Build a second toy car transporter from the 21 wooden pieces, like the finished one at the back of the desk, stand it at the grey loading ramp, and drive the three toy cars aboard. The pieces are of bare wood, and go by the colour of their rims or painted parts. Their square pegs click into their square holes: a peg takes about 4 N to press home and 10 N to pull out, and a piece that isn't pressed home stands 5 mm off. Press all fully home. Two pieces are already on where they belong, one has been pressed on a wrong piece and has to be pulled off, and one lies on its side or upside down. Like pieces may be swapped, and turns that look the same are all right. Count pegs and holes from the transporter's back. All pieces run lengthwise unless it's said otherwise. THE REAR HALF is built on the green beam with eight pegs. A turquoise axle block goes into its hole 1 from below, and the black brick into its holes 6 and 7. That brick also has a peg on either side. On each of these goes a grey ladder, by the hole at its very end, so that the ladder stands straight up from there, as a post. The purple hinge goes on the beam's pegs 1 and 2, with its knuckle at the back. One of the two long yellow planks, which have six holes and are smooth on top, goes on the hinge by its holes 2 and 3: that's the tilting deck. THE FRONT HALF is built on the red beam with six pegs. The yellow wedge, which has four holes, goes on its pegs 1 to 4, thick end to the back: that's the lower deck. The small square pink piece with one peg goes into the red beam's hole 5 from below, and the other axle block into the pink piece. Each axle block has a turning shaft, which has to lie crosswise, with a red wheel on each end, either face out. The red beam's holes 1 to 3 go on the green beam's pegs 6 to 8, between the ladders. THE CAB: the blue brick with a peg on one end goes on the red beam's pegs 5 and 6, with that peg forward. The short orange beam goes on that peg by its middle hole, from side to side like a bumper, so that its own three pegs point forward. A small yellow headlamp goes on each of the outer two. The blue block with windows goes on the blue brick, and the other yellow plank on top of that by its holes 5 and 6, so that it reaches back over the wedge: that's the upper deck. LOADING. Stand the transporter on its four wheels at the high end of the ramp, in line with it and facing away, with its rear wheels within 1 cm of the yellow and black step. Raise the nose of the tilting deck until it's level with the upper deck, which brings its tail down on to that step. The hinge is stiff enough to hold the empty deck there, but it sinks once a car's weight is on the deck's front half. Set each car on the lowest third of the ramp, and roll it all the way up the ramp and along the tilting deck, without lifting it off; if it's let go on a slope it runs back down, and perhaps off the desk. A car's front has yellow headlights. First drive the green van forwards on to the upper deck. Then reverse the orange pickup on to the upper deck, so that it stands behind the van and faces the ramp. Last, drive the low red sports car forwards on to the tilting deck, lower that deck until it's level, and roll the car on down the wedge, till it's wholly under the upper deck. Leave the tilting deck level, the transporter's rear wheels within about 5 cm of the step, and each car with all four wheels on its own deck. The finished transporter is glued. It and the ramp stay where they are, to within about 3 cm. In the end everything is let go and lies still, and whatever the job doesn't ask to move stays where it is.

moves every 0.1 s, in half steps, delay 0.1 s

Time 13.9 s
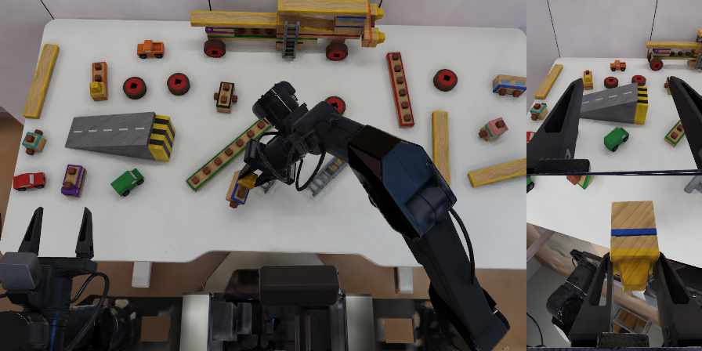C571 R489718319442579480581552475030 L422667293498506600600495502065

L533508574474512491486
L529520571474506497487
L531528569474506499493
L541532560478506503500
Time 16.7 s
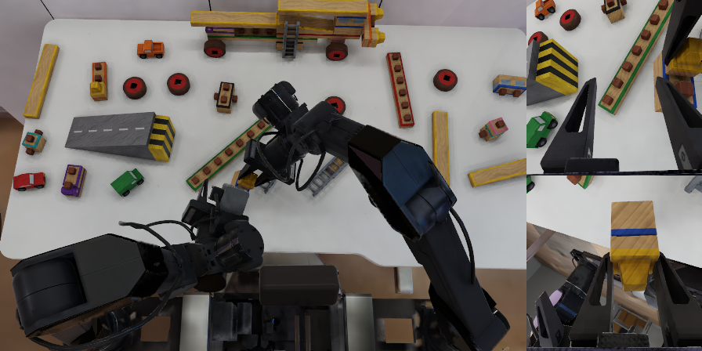C571 R489718319442579480581553475030 L478707313500545589589540480048

L525528479503508512500
L527534477503508514500
L521530481501506512500
L519524485502504510500
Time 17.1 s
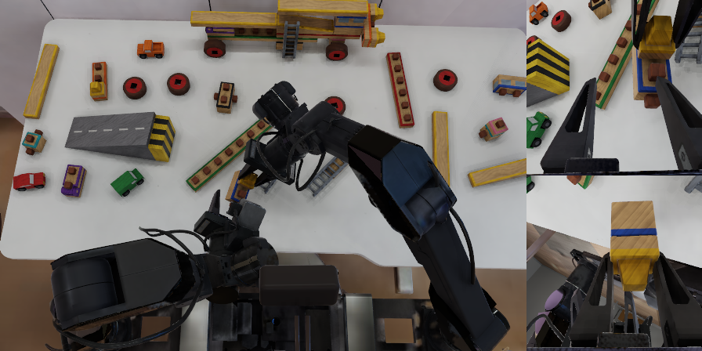C571 R489718319442579480581553475030 L482712309500544590585548477048

L512514491502502506500
L508514498
L506512504500502502500
L506514506502502504500
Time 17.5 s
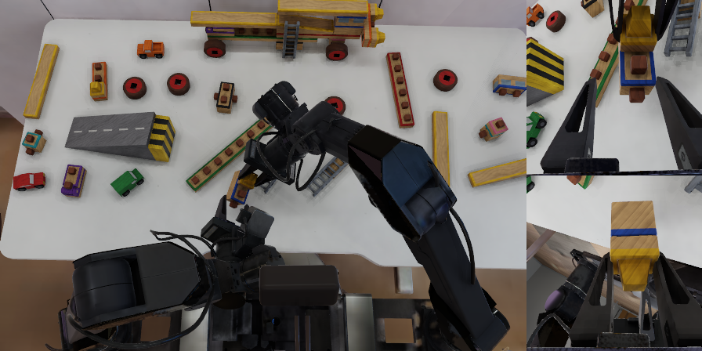C571 R489718319442579480581553475030 L484715308500543590583550476048

L504516506
L502518508500502504500
L500514508
L498510504
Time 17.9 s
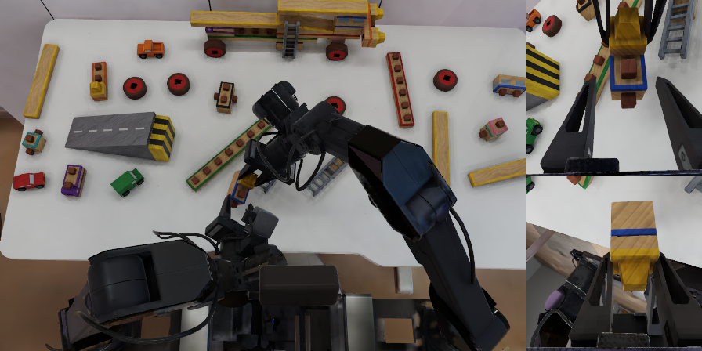C571 R489718319442579480581553475030 L486717309501542591582552475048

L498506502
L498504500
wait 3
L499510516498498500500
L503516532496496498500
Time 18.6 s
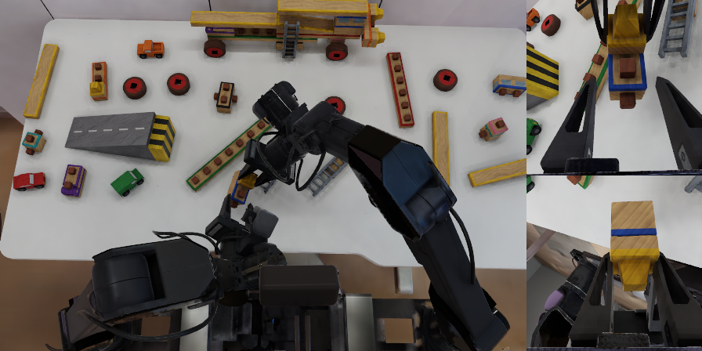C571 R489718319442579480581553475030 L486718310501542591581552475048

L499514528496494500500
L501510524
L503510522
L501512524
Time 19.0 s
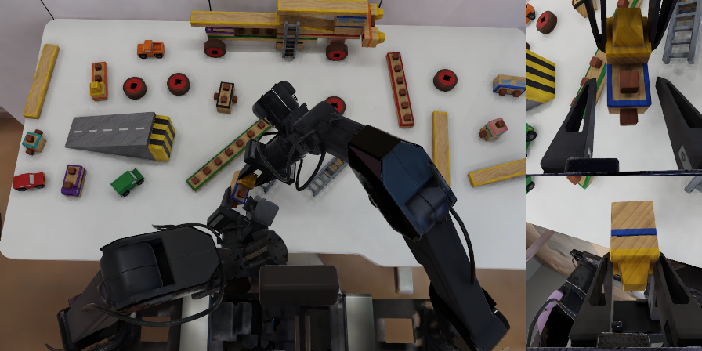C571 R489718319442579480581553475030 L486721314499544590582552475048

L499510520
L499506514
L499506512
L501506514
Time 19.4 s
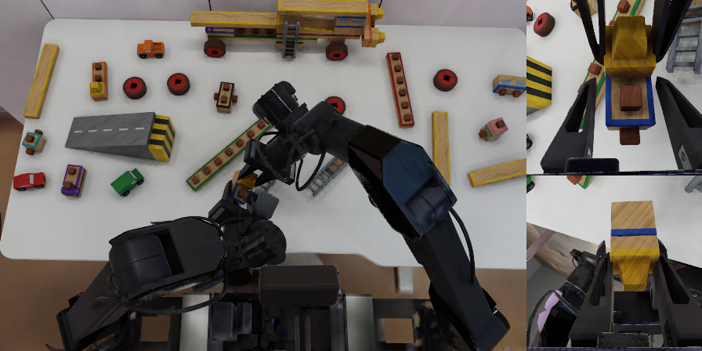C571 R489718319442579480581553475030 L486722318499544590582552475048

L499506514
L500504510
L500504508
L502502506500500498460
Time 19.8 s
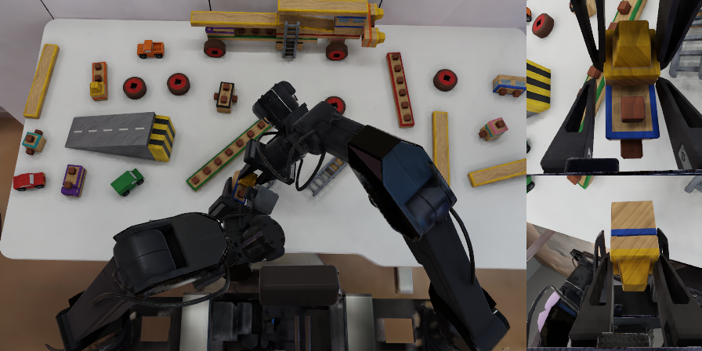C571 R489718319442579480581553475030 L486723320499544590582552476048

L500502504500500498460
L500500502500500500466
L502500502500500498470
L502500500500500500470
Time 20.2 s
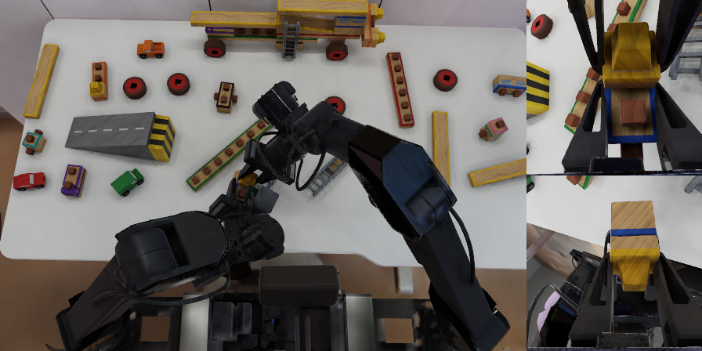C571 R489718319443579480581552475030 L486723320499544590582552475031

L500500500500500500470
L500500500
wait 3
R500496500500500502490 L494504500498500502490
R500490500 L490510500498498504490
R502486500 L486514499498498506490
R502484500500500504490 L484518499496498508490
R502480500 L478522499496498510490
R502478498 L474526497493498512490
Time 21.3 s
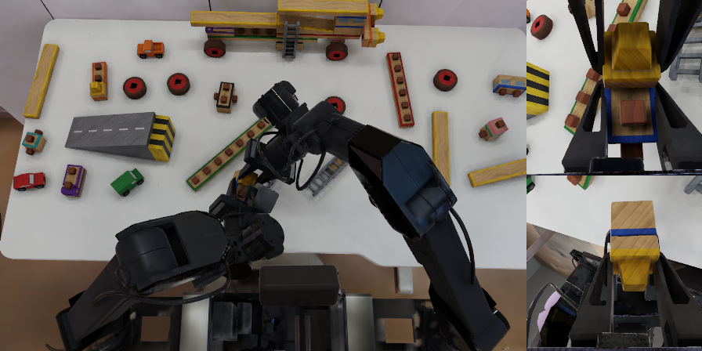C571 R489718319442579480581553475030 L486724321499544590582551475031

R502474498502500504490 L472528497493498512490
R502470498 L468532495491496514490
R502470498 L468532495491496516490
R504470498 L468532495491496516490
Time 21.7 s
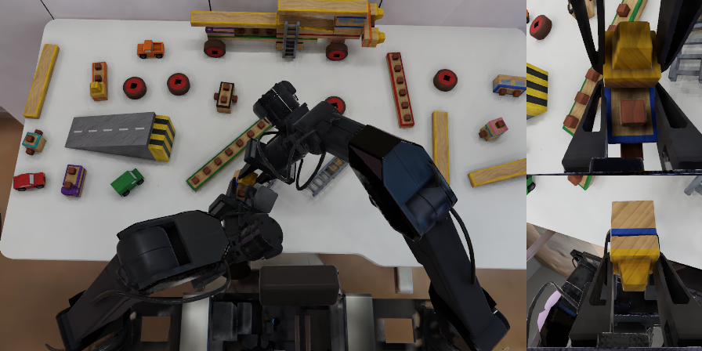C571 R489718319442579480581553475030 L486724321500544590583550475031

R504468496 L466532496491496516490
R504468496 L466534496491496516490
R506470496 L470530497493498514490
R508472494 L476528499496498510490
R506472494 L472528499495496512490
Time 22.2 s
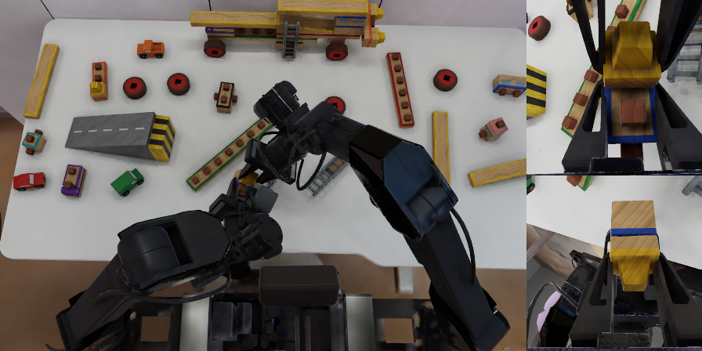C571 R490718319443579480581553475030 L486724321501544590583550475031

R504472494 L470528499493496514490
R502470494 L470528497493496514490
R502470494 L470528497493496514490
R502470494 L470528497493496514490
R502470494 L470528497493496514490
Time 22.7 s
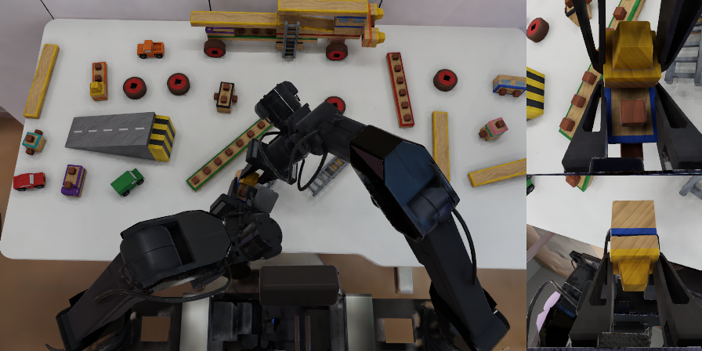C571 R490718319442580481581553475030 L487724321502543590583549475031

R500474494 L468528497493494514490
R500474494 L468530497491494514490
R500474494 L468530497491496514490
R500474494 L468530497493496514490
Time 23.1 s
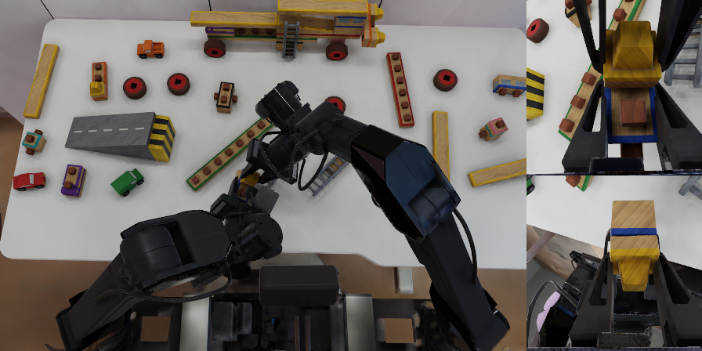C571 R490718319443580481581553475030 L487724321502543590583549475031

R500474494 L466528496493496514490
R500474494 L466530496491494514490
R500476494 L466530496491494516490
R498476494 L466530496491494516490
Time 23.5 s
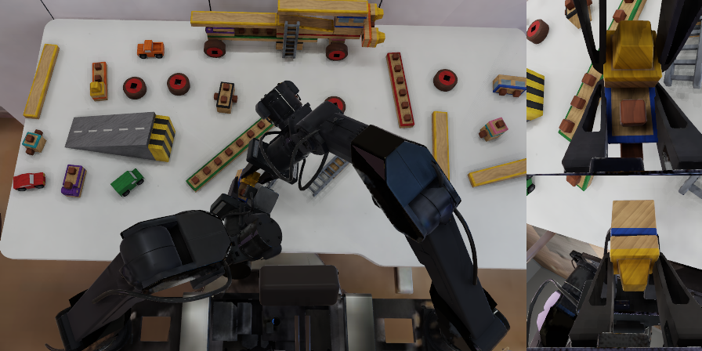C571 R490717319443580481581553475030 L487723321502543590584549475031

R498476494 L466530496493496516490
R500476494 L466530496493496516490
R500476496 L466530496491496516490
R500476496 L466532496491494516490
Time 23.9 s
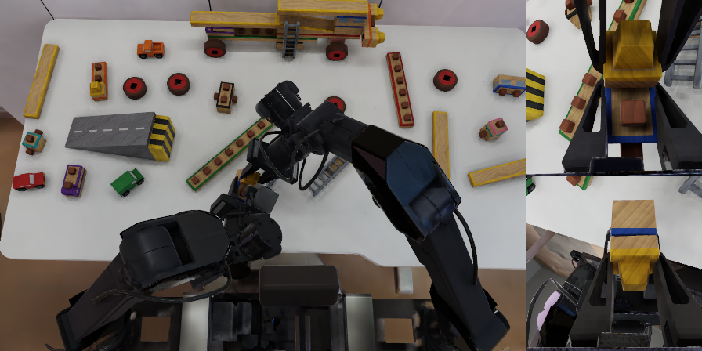C571 R490717319442580481581553475030 L487723321503543590584549475031

R500476494 L466532496491494516490
R498476494 L466532496491496516490
R498476494 L466532496491496516490
R500476496 L466530496493494516490
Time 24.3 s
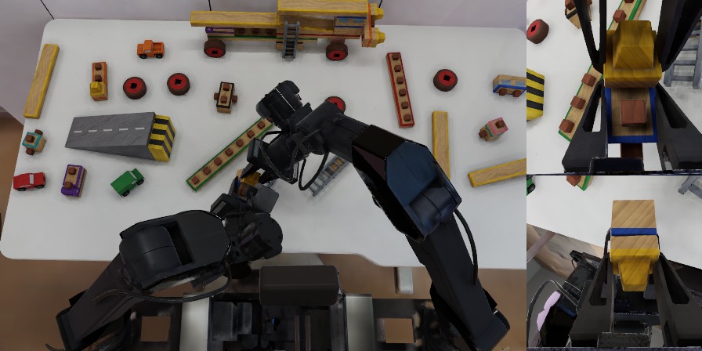C571 R490717319442580481581553475030 L487723321502543590584549475031

R500500500500500500490 L500500500500500500490
hold
L496504500
L494504500
L496504500
R496500500 L492504498498498504490
R494502498 L490504498498496506490
R494502498 L492504498498496504490
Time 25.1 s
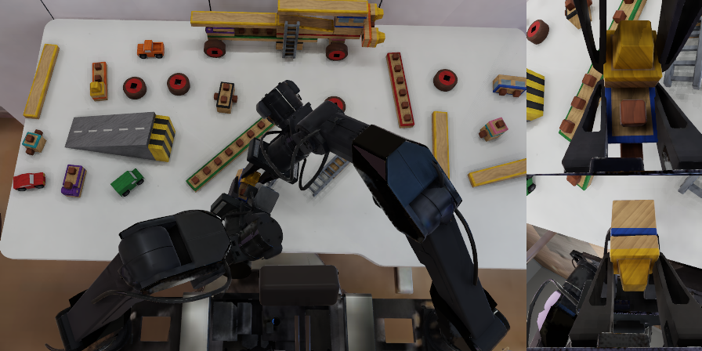C571 R490717319442579481581553475030 L487723321502543590583549475031

R494504498 L494504498
R496504500 L494504498
R496504500 L494504500
R496504500 L494504500
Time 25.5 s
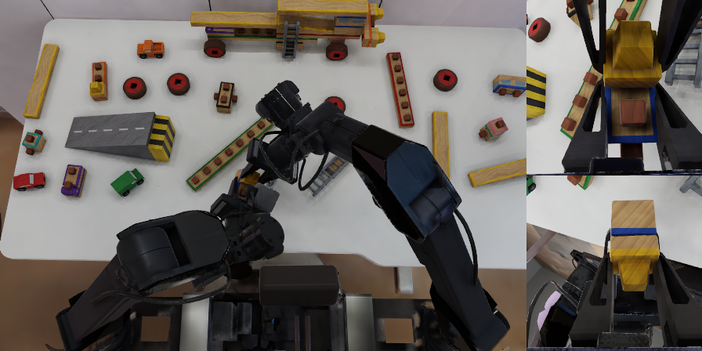C571 R490717319442579481581553475030 L487723321501543590583549475031

R496502500 L496504500
L496504500
hold
hold
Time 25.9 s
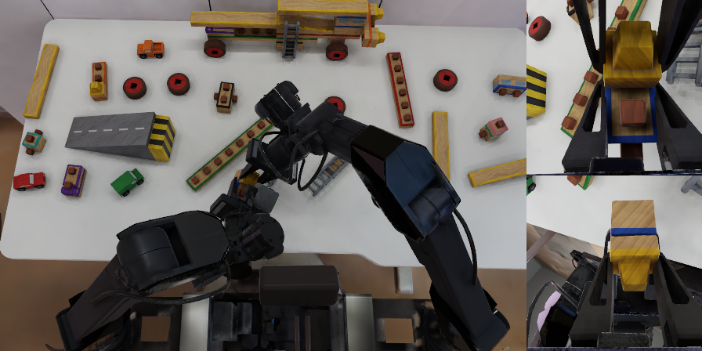C571 R490717319442579481581553475030 L487723321501544590583550475031

hold
R500496500502500504490 L492508498496500502490
R500490500504500506490 L486514497494498502490
R504484500498500502490 L482518499498500510490
R506476502496498496490 L478518501501500516490
R504474502500500502490 L474524497495498512490
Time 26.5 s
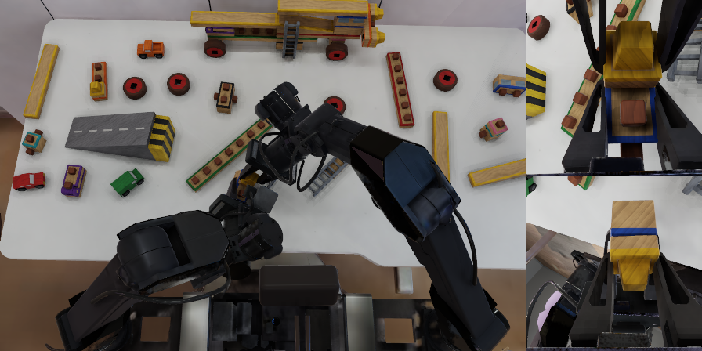C571 R490717319442579481581553475030 L486723321501543590583550475031

R504474500506502510490 L470534493486494509490
R508470500502502506490 L466536492489496516490
R510460500496498500490 L464532496495500524490
R508460500 L462532496497500524490
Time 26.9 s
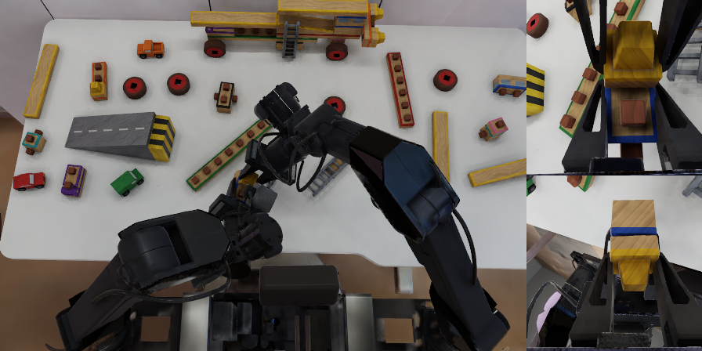C571 R490716318442579480581553475030 L484726320499546589582552475031

R504488510506502502490 L490512498496498502490
R508516506508506504490 L514488501497496484490
R512518505500504496490 L514486503502502492490
R514512501493500488490 L514482507510506500490
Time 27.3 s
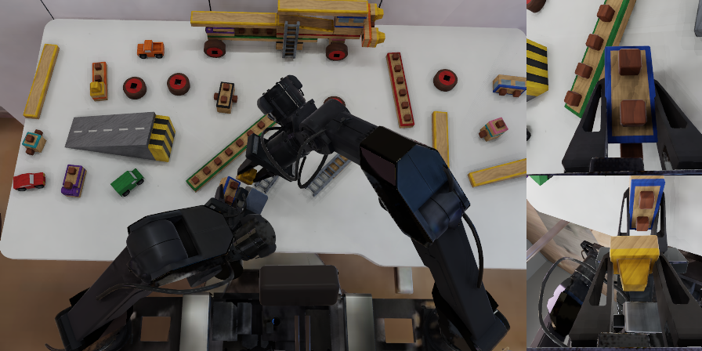C571 R489711318438576481578558476030 L479731319493550586578556474031

R510512506498500494490 L518484505508504494490
R510524508506502500490 L520488501503500484490
R514526505 L524484503501500482490
R512518505 L520484503502502490490
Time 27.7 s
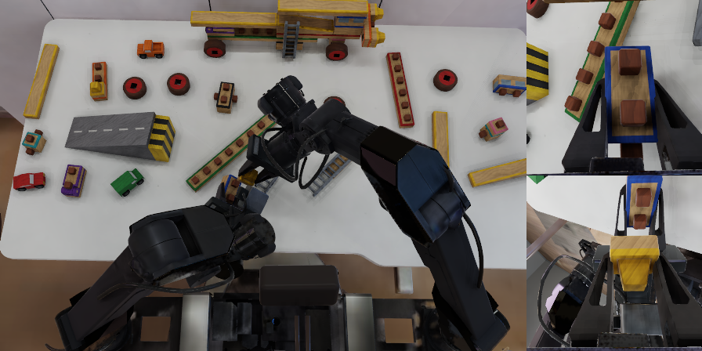C571 R489711318438576481578557476030 L480731320494549587579555475031

R510512506 L518482503504502492490
R510512506 L514486503504502494490
R510514506 L514486501502502494490
R508514508 L514486501502502494490
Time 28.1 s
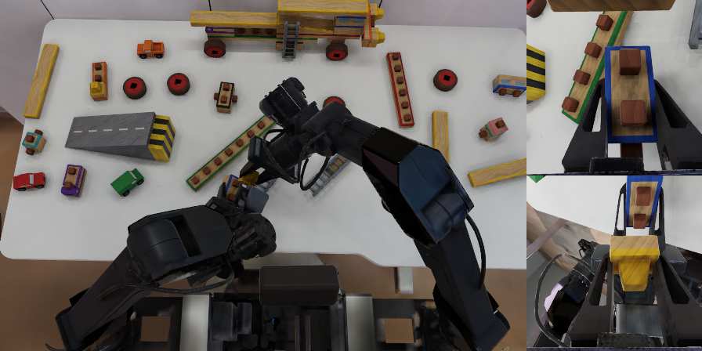C571 R490711318438576481578558477030 L480731320495549587580554474031

R508512506 L516484503504502494490
R506508504 L512488503504502494490
R502508502 L506494500
R500504502 L504498498
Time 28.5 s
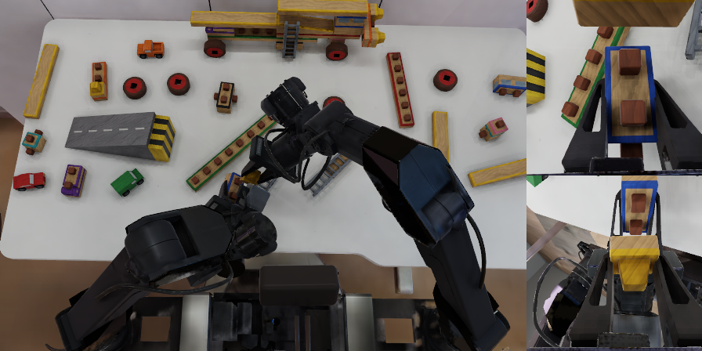C571 R491712318439577482579557476030 L481729321496548588582552475031

R500502500
hold
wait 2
R524482499502506500490 L510496498498502498490
R550466498504512500490 L518492499498504496490
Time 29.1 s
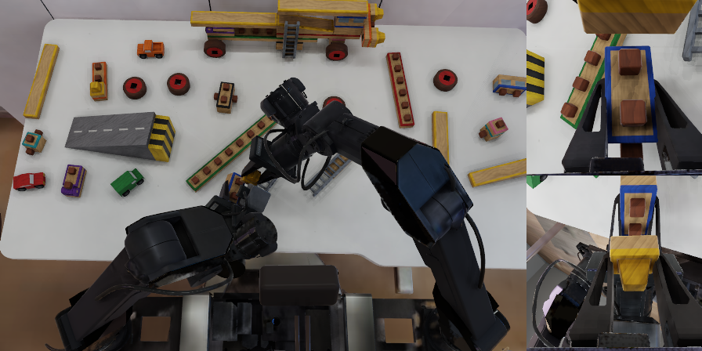C571 R491712318439577482579557476030 L482729320497548588582552475031

R542464500504510502490 L516492501500504494490
R546468504504514502490 L534482498498504492490
R560478505504518500490 L552472492496506492490
R578482503504522498490 L571458489499508488490
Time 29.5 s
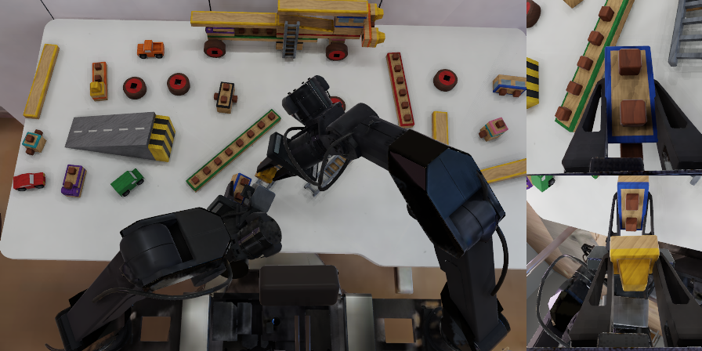C571 R500707319438577489577557471030 L486727320500550587582549472031

R552478506506516500490 L552468494500506490490
R550478502504516500490 L552474492498506492490
R560480503504518500490 L558478491496508492490
R578478505504524498490 L575470487497510488490
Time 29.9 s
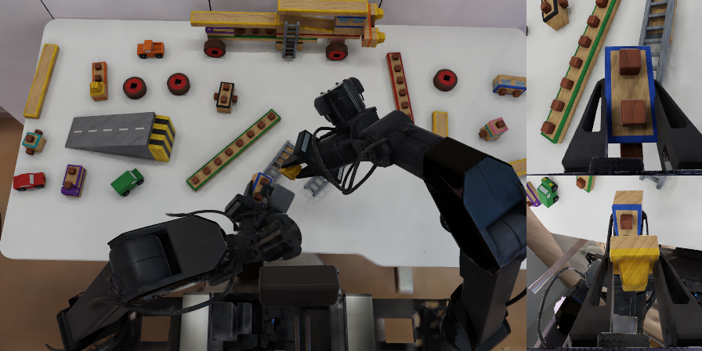C571 R511704320438578499573558464030 L497722318507551586583544467031

R554478506506516500490 L552478492498506490490
R552478502504516500490 L552482492498506490490
R560480505504520498490 L560484491496506490490
R576476505506524498490 L575482487496508490490
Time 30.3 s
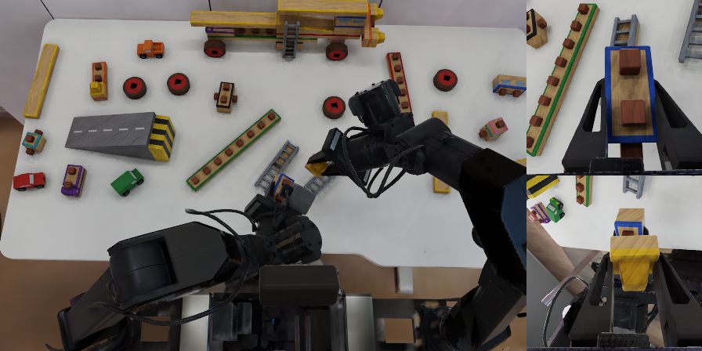C571 R523700321439579509569558456030 L508717316514552584585538463031

R552480504506516500490 L554490490496506494490
R552480504504516500490 L554496490496506492490
R562480505504520498490 L562498491496508492490
R576476505504524496490 L577498487494510490490
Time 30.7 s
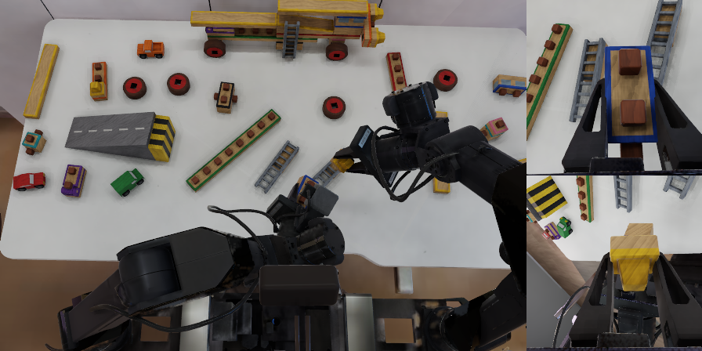C571 R534697322441579519564559450030 L519715314521552582585532458031

R552480502504516498490 L552502490496506494490
R552482502504516498490 L552504490496506494490
R562482503504518498490 L563508489494508492490
R576478505504524498490 L577508487494508490490
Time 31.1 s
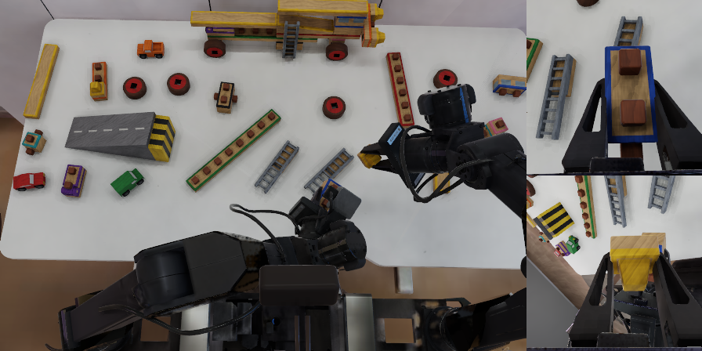C571 R546693323446579527558559444030 L531714312529554579584526452031

R554480504504518498490 L552508490496506494490
R554482502504516498490 L552514490496506494490
R562480503504518498490 L560518491494506492490
R576476505506524496490 L575520487494508490490
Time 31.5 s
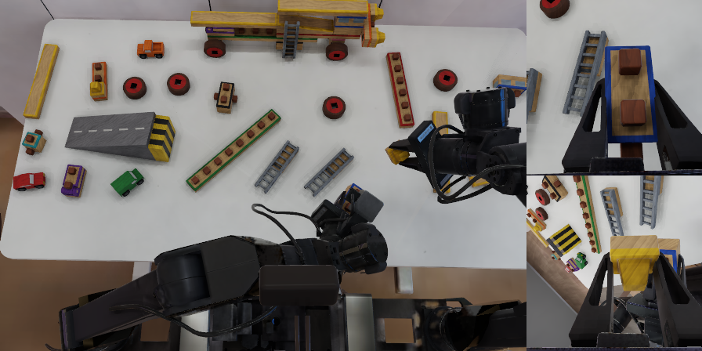C571 R558690324451579536552560439030 L542715310535554576583519448031

R552482502504518498490 L550518490496506496490
R536486502502512498490 L550522490494506496490
R528488501502510500490 L562526491494508492490
R532486503504510498490 L575530487494508490490
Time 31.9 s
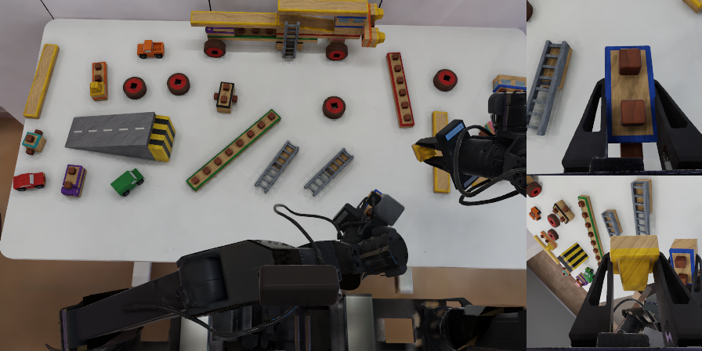C571 R567688324456580542546560434030 L554718308541555573581513443031

R522488503502506498490 L546528490496506496490
R516492503502504500490 L544530490494506496490
R514494503502506500490 L554532492494506494490
R516494501502506500490 L564538491494506492490
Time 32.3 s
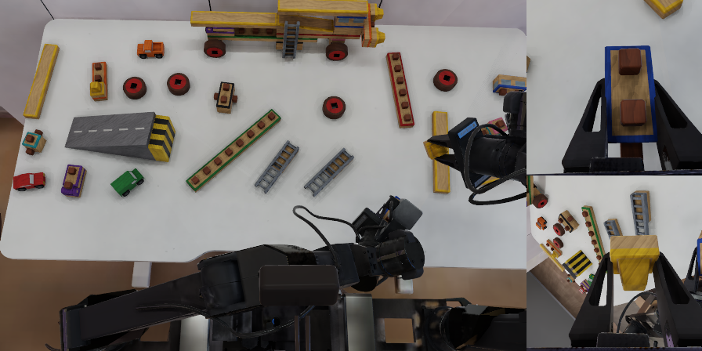C571 R572686325459579545544560433031 L564723306547555569579507439031

R510494500 L542536490496504496490
R508494500 L530538493496504498490
R506496500500502500490 L526534495
R506496500 L524532497498502496490
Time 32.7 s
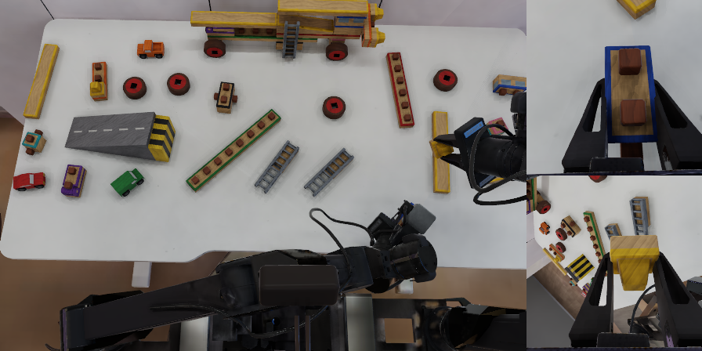C571 R574686325461579546542560433031 L573729305551555565577503437031

R504496500 L518536495
R504496500 L514530497498502500490
R502496500 L508522498
L502520500
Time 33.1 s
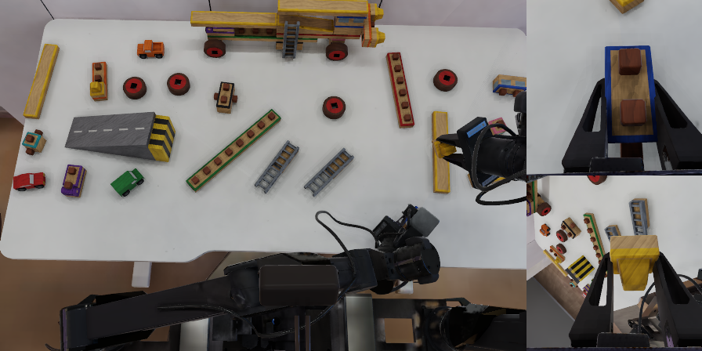C571 R575685325461579547542560432031 L576734304553556564576502436031

R500498500500502500490 L500520500
L500520500
R500498500 L500524500
L500522500
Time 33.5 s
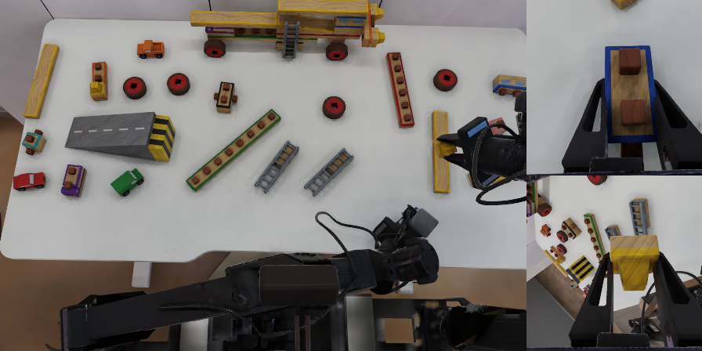C571 R575685325461579547542560432031 L576736304553555564576502435031

L500516500
L500510500
L498510500
L498510500
L498508500
